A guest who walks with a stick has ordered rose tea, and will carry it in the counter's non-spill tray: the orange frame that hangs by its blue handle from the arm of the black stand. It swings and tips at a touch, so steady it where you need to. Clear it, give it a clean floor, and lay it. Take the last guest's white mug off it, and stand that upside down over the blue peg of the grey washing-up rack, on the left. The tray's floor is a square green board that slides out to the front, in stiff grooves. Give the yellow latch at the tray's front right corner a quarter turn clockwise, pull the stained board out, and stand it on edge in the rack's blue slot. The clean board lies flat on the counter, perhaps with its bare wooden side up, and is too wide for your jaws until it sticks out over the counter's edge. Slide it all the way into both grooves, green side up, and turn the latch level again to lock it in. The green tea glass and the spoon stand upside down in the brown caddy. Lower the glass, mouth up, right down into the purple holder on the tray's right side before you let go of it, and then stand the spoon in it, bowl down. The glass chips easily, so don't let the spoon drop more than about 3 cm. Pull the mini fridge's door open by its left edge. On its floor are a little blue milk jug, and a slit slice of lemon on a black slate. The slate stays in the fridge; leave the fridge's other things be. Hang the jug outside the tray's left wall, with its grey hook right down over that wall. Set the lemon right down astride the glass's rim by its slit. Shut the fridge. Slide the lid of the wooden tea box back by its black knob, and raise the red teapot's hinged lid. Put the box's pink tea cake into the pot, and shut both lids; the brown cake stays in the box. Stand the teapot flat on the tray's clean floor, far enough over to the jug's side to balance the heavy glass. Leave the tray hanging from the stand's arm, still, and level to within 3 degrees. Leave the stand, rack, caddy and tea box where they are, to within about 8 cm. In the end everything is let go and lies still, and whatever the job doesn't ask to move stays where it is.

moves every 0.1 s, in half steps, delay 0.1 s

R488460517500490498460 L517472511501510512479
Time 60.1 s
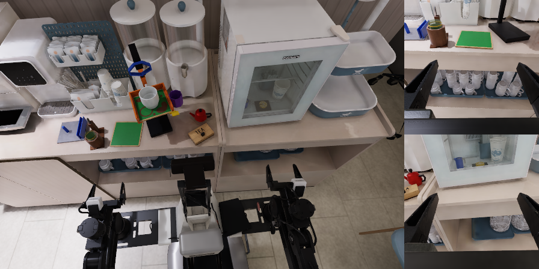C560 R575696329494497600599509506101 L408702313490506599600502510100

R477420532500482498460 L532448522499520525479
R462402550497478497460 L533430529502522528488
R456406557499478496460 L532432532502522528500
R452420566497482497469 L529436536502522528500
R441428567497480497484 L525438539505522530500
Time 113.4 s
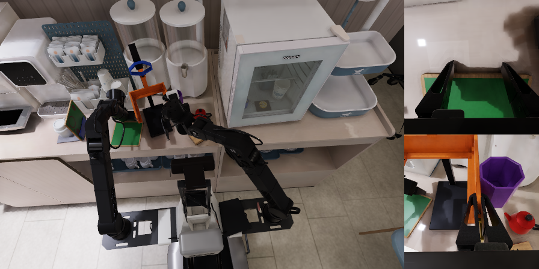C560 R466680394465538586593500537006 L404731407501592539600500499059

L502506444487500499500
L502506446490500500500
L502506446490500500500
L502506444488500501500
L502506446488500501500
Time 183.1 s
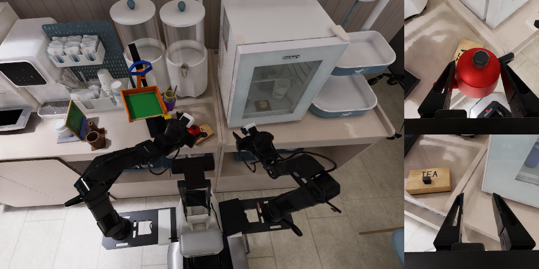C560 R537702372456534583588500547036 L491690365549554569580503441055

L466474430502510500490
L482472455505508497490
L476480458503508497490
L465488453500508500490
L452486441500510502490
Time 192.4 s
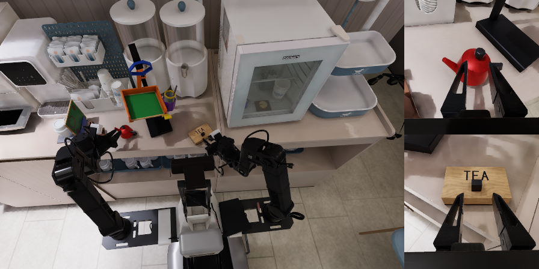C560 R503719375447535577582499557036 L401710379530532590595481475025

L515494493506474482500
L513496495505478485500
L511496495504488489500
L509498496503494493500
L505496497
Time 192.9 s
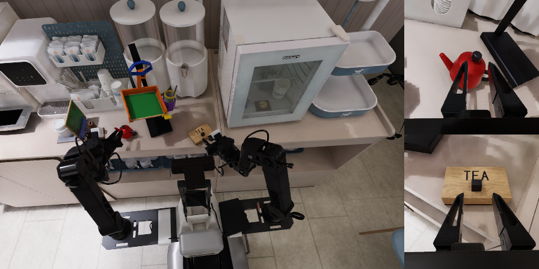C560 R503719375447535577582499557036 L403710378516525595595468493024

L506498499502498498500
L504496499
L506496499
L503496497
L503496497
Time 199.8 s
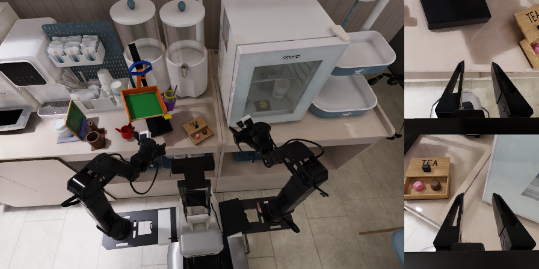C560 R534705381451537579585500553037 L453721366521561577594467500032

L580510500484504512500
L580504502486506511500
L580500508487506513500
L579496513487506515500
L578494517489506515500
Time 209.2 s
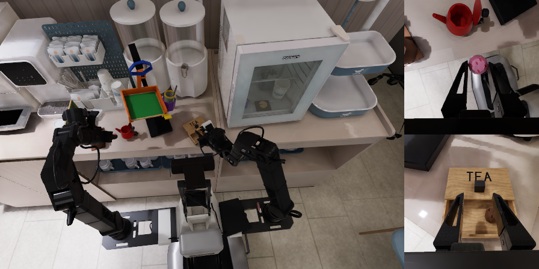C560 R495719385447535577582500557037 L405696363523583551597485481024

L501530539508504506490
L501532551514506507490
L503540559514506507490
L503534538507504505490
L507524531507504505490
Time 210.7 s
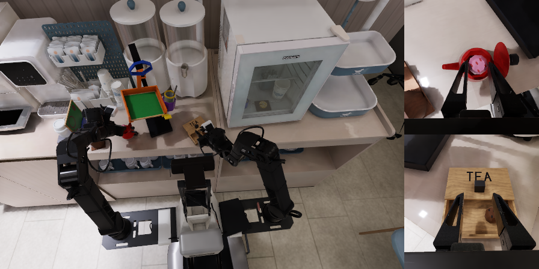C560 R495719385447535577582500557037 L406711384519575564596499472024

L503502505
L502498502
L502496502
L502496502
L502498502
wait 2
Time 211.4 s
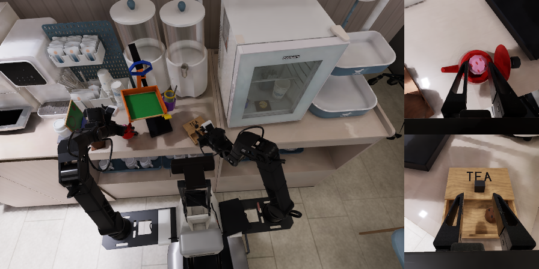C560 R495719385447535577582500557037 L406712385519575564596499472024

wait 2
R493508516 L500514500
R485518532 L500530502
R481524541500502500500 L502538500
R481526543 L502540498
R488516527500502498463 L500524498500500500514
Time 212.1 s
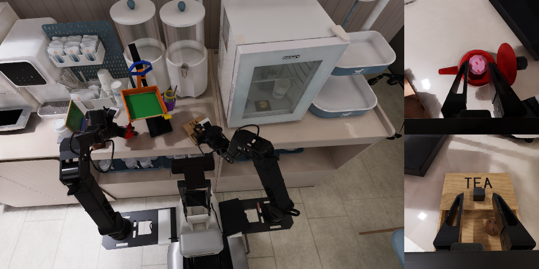C560 R492721391448534578583500556037 L406717386519574564596500472024

R497508513500502498463 L500510500500500500506
R500502502500500500477
R500500500500500500485
R502500502500500500485
R500500502500500500485
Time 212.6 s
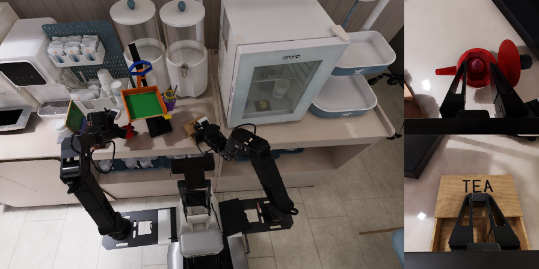C560 R491723393448535578583500555016 L406718386519574565596501471026

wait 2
L498476492
L497450486
R508500490 L495446460509494494500
R515500478 L494448446523486491500
R517500474 L496468437521486491500
R520500469 L500484430519482492471
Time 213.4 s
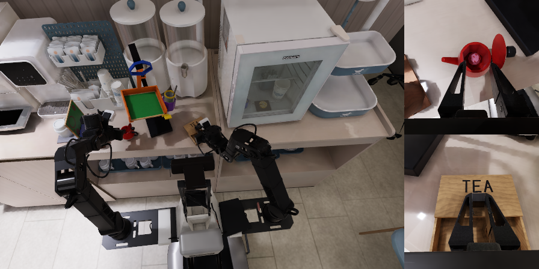C560 R492723391448534578583500555016 L405710378518569570597498477029

R521500465 L500482428523476491471
R514500472 L502490444515484494484
R516500472 L501490467515480494500
R519502465 L496488484517470494500
R519500465 L522486505523472491500
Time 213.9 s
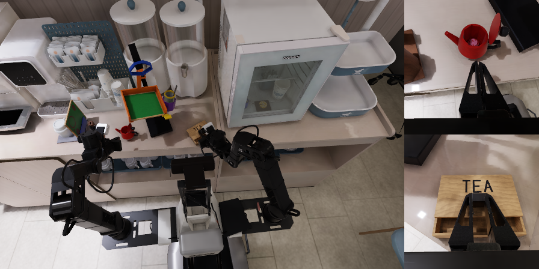C560 R497723385448534578584500555016 L405707367507558581600493496000

R514500472 L542486529524476486500
R506500482 L561494542519488483500
R502500491 L567500542514496482500
R499500494 L569500542515496484500
R499500496 L545500527510498491500
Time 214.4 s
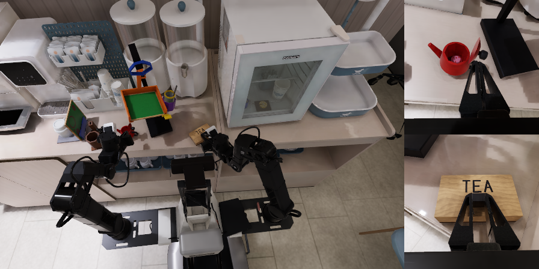C560 R499723382448534578584500555016 L415705375499543590597480511000

R499500496500498500523 L521500510
R499500496500498500523 L500494502
R499500496500500500519 L500492500
L500494500
L500492500
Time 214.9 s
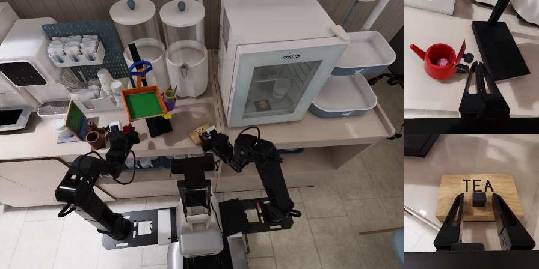C560 R499723381448534578583500555036 L419706377500541591597477510000

L500494500
L500496500
hold
hold
R511472502502508500500
R521442501504516499500
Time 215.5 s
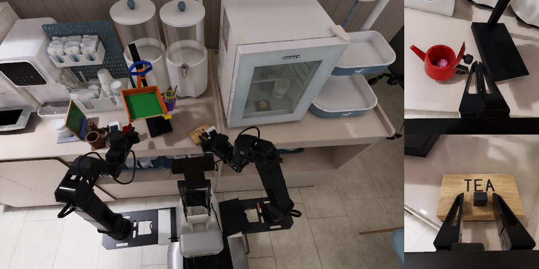C560 R500723381449535579584500554036 L419705377500541591597477510000

R514440499504514501500
R515454505505520503500
R525474513504532499500
R530476514506538499540
R528470514508536500540
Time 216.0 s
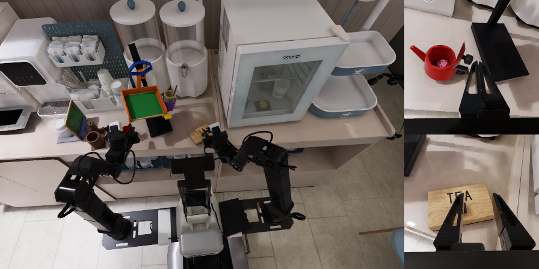C560 R506713383468532589594498534043 L419705377500540591597477510000

R528470514508536500540
R530472516506538501532
R528472514506538501520
R528470514508536500508
R528470516508536498500
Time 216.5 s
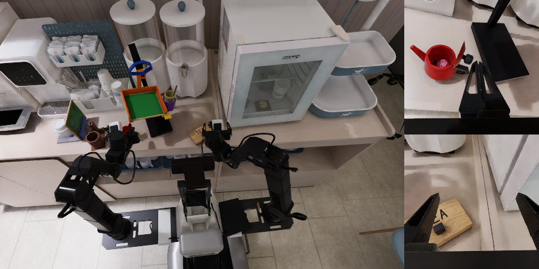C560 R515706386501526596600496500098 L419705377500541591597477510000

R530472516506538499500
R528472516506538501500
R528474516506538499500
R529476518506538499500
R531474520506538499500
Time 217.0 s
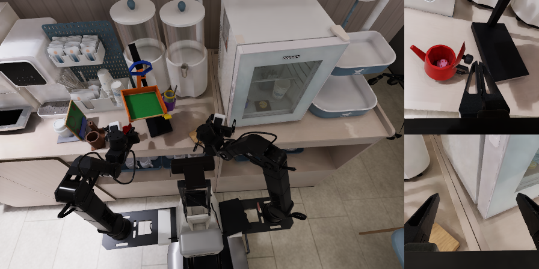C560 R524699389533520592594498466098 L419705377500541591597477510000

R531476518505534497500
R524478515503530497500
R520484514502524498500
R509490510499514496500
R509492510502512498500
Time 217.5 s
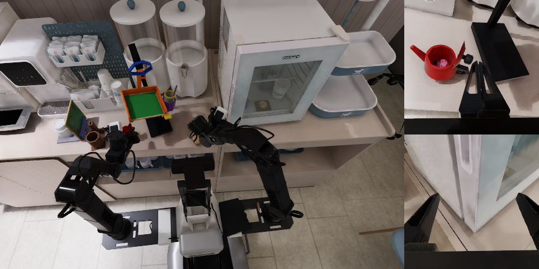C560 R530694392556517581582500443098 L419705377500541591597477510000

R510492508502512498500
R512492509499514496500
R510492508500514498500
R508492508499512496500
R506494509499510496500
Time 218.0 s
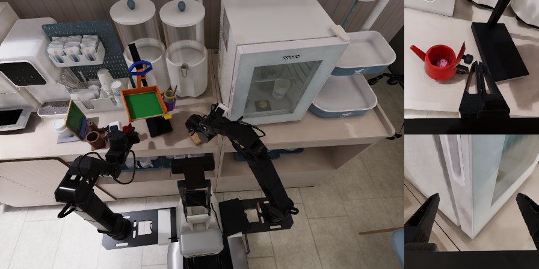C560 R533692393565516575575501434098 L419705377500541591597477510000

R506496507500506498500
R503498505
hold
hold
hold
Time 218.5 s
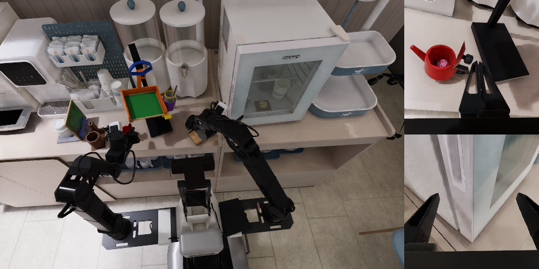C560 R534692394567515572573500432098 L419705377500541591597477510000

hold
R514500509500502500500 L500510516
R526500517 L499522533
R532500513 L489528541
R528498506 L480522539498498500500
R521502501 L464500529
R519504502 L455492518
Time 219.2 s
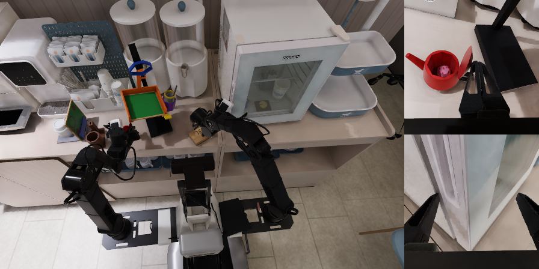C560 R538691397568515572573500431098 L417709383500541591596476511000

R517502484500498500500 L445498512
R519502467500494500500 L447506510
R515502458500492498500 L451522509
R514502452500490500500 L455532508
R504502464500492498500 L466538506
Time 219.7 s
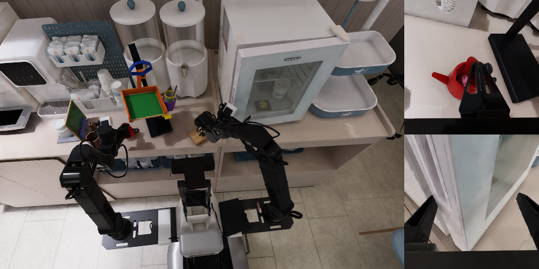C560 R541691391564514575576501435099 L406709386499539592596476511000

R499502476 L478538503
R492502483 L486538501
R489502486498496498500 L488536501
R488502503 L492526500
R491502514 L496516499
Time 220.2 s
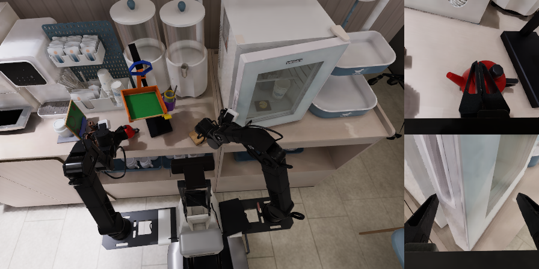C560 R541691386562514577578500437099 L401716388499539592596476512000

R494502520 L496492474
R497502523500502502500 L493474450
R497504515 L498456437498498500500
R497504507 L501446440505496503500
R497504503 L503462458505498503500
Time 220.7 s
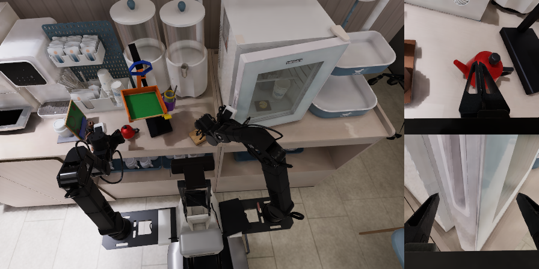C560 R540691390562513577578500437099 L400711379498539592596476512000

R496504501 L511468459508490506500
R498504500 L519466450511480512500
R498504500 L530464450511486512500
L525476468509480512540
L520492481506470515540
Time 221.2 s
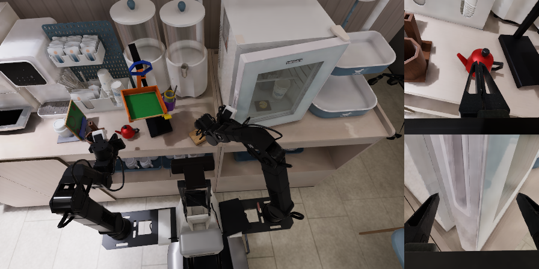C560 R540691390562514577578500437099 L402702369482531593596483524005

L532512497500470516540
L539524508493470516540
L537534520490480510537
L533530529491492504522
L520528526492494502507
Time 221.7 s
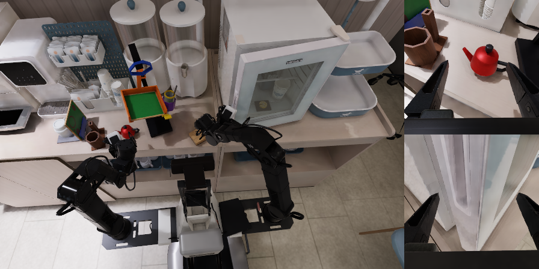C560 R540691390562514577578500437099 L408705368456530585588495548076

L517522521494496501500
L514518517494496501500
L511516514495496503500
L511512514
L511514512496498501500
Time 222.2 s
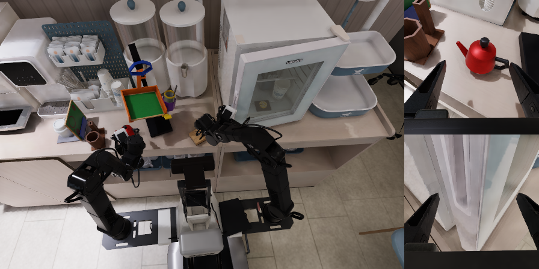C560 R540691390562514577578500437099 L411710372451533581585498552080

L509512512
L509512512496498501500
L506508509
L505504505
L503500503
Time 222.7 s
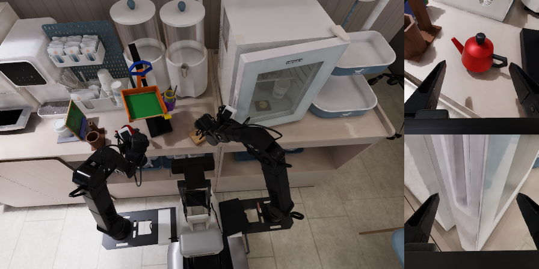C560 R540691390562514577578500437099 L412712374450534579584500554080

hold
hold
R504500501 L492510520500502500500
R507500503 L484520537498504500500
R517500504 L473526545498504500500
R526498504 L471526546498504498500
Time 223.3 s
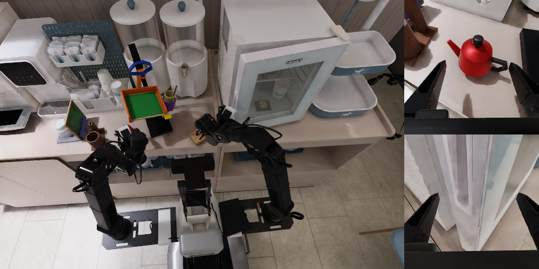C560 R540692391562514577578499438099 L411715378452535580586500552080

R531498503502504502500 L471524544498504498500
R530498504 L471524546500504500500
R521472491508500508500 L480514529500502500460
R515444476516494517500 L490508510500500500460
R510434471517494519500 L498498502500500500460
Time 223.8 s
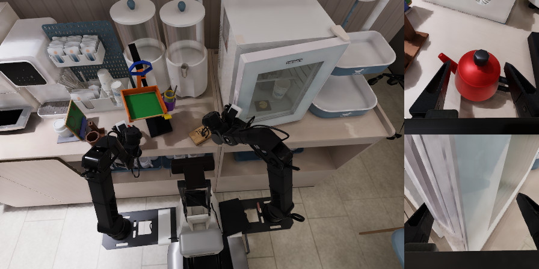C560 R545690391561514578578503438099 L405720387454536581587499549060

R512434462516492515500 L500500500500500500460
R513438458512490508500 L500498502500500500460
R514438454512490509500 L498498500500500500460
R521446446507488503500 L500498500
R525454439500486492500 L500500500
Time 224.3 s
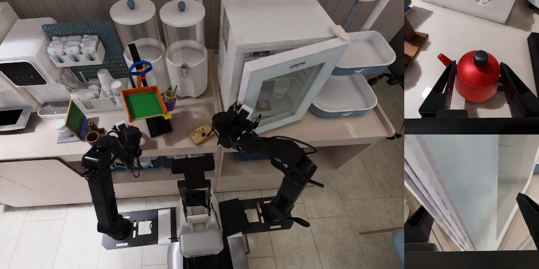C560 R547675382553512584582516446099 L405720387454536581587499549054

R528460434500484490500
R532468435500482490500 L502478498498504500490
R538476434497478488500 L501456496497508503490
R538482440495480489500 L501442496500508502490
R542482443499478494500 L505428493502514502490
